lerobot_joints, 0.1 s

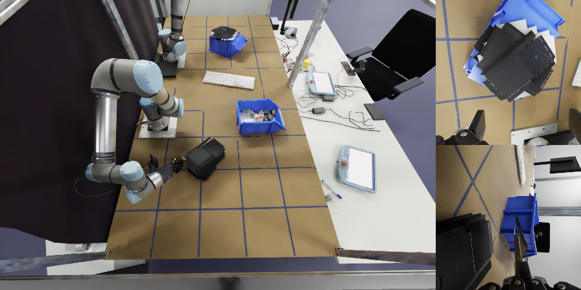R joints -6 -64 99 -54 -54 101, 249 -734 181, 66 70 -28, 19 21 96, 1. L joints -48 -105 -59 -120 82 43, 498 598 420, -9 -27 -96, 4 -96 27, 87. Camera 421 -1131 1018, 0 49 -87, 100 -1 -1
{"right_j1.pos": -6.2, "right_j2.pos": -64.3, "right_j3.pos": 99.1, "right_j4.pos": -53.9, "right_j5.pos": -54.5, "right_j6.pos": 101.1, "right_grip.pos": 1, "left_j1.pos": -47.5, "left_j2.pos": -105.5, "left_j3.pos": -59.3, "left_j4.pos": -120.4, "left_j5.pos": 82.2, "left_j6.pos": 42.9, "left_grip.pos": 99}

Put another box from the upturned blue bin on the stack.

{"right_j1.pos": -6.2, "right_j2.pos": -62.4, "right_j3.pos": 100.3, "right_j4.pos": -57.1, "right_j5.pos": -54.5, "right_j6.pos": 101.1, "right_grip.pos": 0, "left_j1.pos": -47.5, "left_j2.pos": -105.5, "left_j3.pos": -59.3, "left_j4.pos": -120.4, "left_j5.pos": 82.2, "left_j6.pos": 42.9, "left_grip.pos": 99}
